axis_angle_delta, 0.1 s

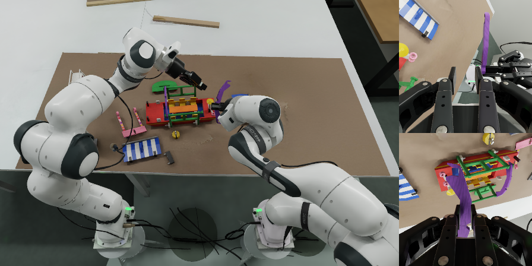R 362 -97 296, 54 35 -77, -12 93 33, 19. L 441 -29 324, -22 -79 -57, -56 -37 74, 30. Camera -189 -7 1126, 46 -1 -89, 0 -100 2

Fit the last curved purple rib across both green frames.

right position: 1.6 1.5 -1.2; rotation: 0.92 -0.07 -0.38 2.3; gripper: 0.0
left position: 0.4 -0.8 -0.9; rotation: -0.30 -0.92 0.25 2.1; gripper: 3.0
